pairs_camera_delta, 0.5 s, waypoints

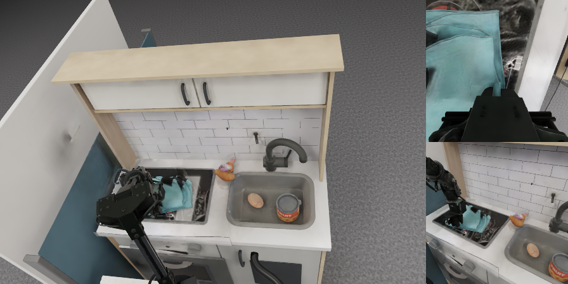R -163 190 989, 18 68 71, 3 71 -70, 9. Camera 855, -18 -65 -74

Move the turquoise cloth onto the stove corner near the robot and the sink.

position x=+31 y=+9 z=-23 rotation rx=+3.8 ry=+4.9 rz=+6.0 grip=-9
